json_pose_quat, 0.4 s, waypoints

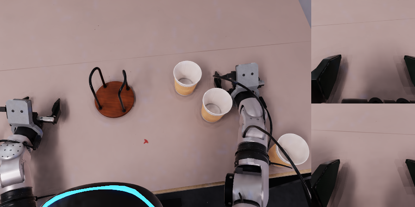R 416 -303 18, 93 -3 -36, -2 -100 5, 82. L 402 213 18, 92 -20 -34, -21 -98 2, 82. Camera 70 -41 678, 39 -6 -92, -14 -99 0
{"right": {"position": [0.416, -0.303, 0.018], "rotation": [0.026, 0.825, 0.009, 0.565], "gripper": 0.082}, "left": {"position": [0.402, 0.213, 0.018], "rotation": [0.069, 0.815, -0.079, 0.570], "gripper": 0.082}}

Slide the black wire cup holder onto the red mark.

{"left": {"position": [0.380, 0.178, 0.049], "rotation": [0.178, 0.790, -0.257, 0.527], "gripper": 0.069}}
